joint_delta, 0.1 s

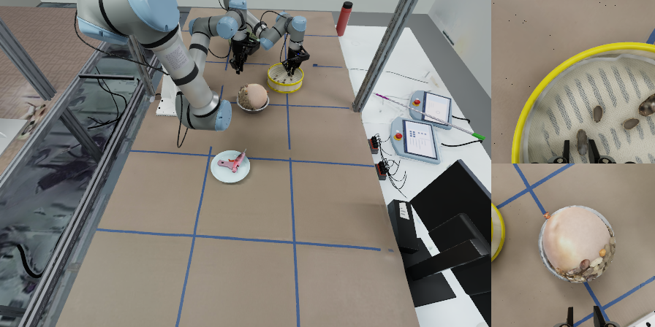R joints 22 -37 107 -119 105 105, 322 8 211, 0 0 -100, -51 -86 0, 27. L joints -47 -133 -69 -103 -122 7, 621 238 47, 0 0 -100, -87 -50 0, 25. Camera 422 -1139 995, -3 58 -82, 100 6 0

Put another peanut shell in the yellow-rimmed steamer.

R500500500500500500501 L503498504495501498501
